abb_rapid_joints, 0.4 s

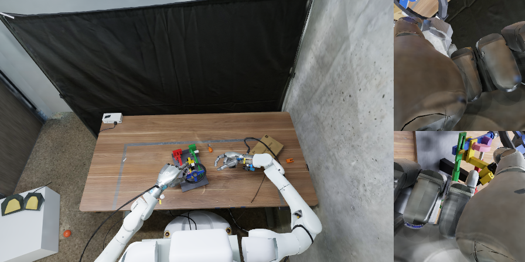R joints -42 -63 -20 -106 34 -15 46, 460 -121 205, -48 77 -43, -82 -23 52, 31, tips -43 -144 232, -40 -184 233, -13 -144 130, 6 -146 130, 25 -150 123. L joints 88 47 -6 -153 47 2 -12, 400 59 304, 49 -45 -74, 76 -19 62, 43, tips -39 138 237, -40 191 237, -12 143 138, 9 144 134, 28 149 125. Camera -86 2 1391, 56 -1 -83, -4 -100 -2
T_ROB_R: MoveAbsJ [-41.9,-62.5,-20.2,-105.9,33.8,-14.8,46.1], vmax, fine, tool0;
T_ROB_R: g_MoveTo 31.2;
T_ROB_R: Set_thumb [-42.7,-143.9,231.9];
T_ROB_R: Set_index [-40.1,-183.6,233.3];
T_ROB_R: Set_middle [-13.3,-144.2,130.4];
T_ROB_R: Set_ring [6.0,-145.7,130.1];
T_ROB_R: Set_little [24.7,-150.5,122.7];
T_ROB_L: MoveAbsJ [87.6,46.9,-5.9,-152.9,47.4,1.9,-12.4], vmax, fine, tool0;
T_ROB_L: g_MoveTo 43.2;
T_ROB_L: Set_thumb [-39.0,137.5,236.6];
T_ROB_L: Set_index [-39.6,190.7,236.6];
T_ROB_L: Set_middle [-12.1,143.0,138.0];
T_ROB_L: Set_ring [8.6,144.0,133.6];
T_ROB_L: Set_little [28.4,149.3,125.4];

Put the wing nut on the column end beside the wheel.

T_ROB_R: g_MoveTo 34.2;
T_ROB_R: Set_thumb [-42.7,-144.0,231.9];
T_ROB_R: Set_index [-40.0,-183.3,233.2];
T_ROB_L: MoveAbsJ [88.3,45.7,6.8,-146.3,65.0,-1.5,4.3], vmax, fine, tool0;
T_ROB_L: g_MoveTo 0.0;
T_ROB_L: Set_thumb [-39.2,137.1,236.7];
T_ROB_L: Set_index [-39.5,190.2,236.6];
T_ROB_L: Set_ring [8.7,143.8,133.7];
T_ROB_L: Set_little [28.3,149.5,125.3];
